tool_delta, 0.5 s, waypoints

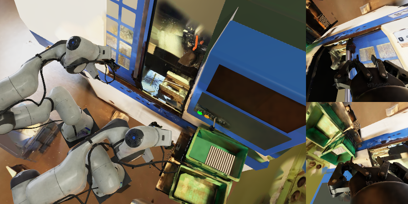R 68 1021 280, 40 88 27, -58 2 82, 88. L -220 1009 701, 37 88 29, -62 1 79, 52. Camera 1417, 0 91 41, 100 0 0

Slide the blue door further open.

L418416500494503483501
